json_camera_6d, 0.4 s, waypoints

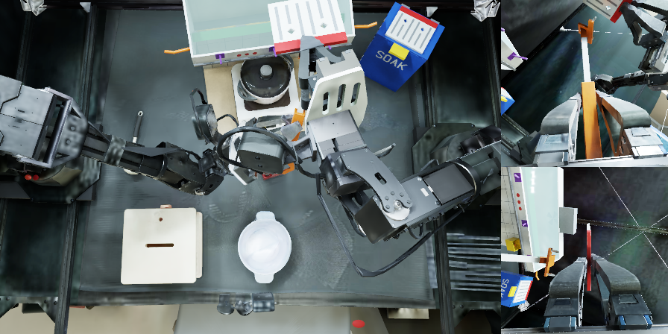R 70 -144 436, -28 -86 43, -14 -41 -90, 5. L 72 -71 590, 75 -46 -48, -13 60 -79, 17. Camera 870, 0 -20 -98
{"right": {"position": [0.070, -0.144, 0.436], "rotation": [-0.952, 0.307, 0.002, -0.135, -0.413, -0.901], "gripper": 0.005}, "left": {"position": [0.072, -0.071, 0.590], "rotation": [-0.648, -0.652, -0.393, -0.131, 0.604, -0.786], "gripper": 0.017}}

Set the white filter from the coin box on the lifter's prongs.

{"right": {"position": [0.087, -0.150, 0.451], "rotation": [-0.999, -0.027, -0.042, 0.048, -0.311, -0.949], "gripper": 0.000}, "left": {"position": [0.072, -0.071, 0.590], "rotation": [-0.648, -0.652, -0.393, -0.130, 0.604, -0.787], "gripper": 0.000}}
